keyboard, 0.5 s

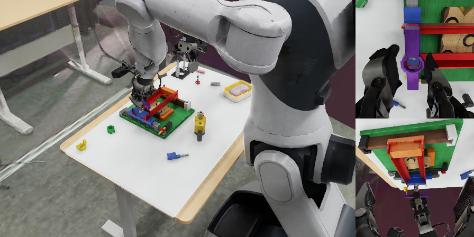R 18 718 1194, -25 93 -28, 73 -1 -68, 108. L -141 762 1021, -21 96 16, 59 0 81, 30. Camera 883, 0 64 77, 100 0 0

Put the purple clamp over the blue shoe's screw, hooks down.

L> f8 x30
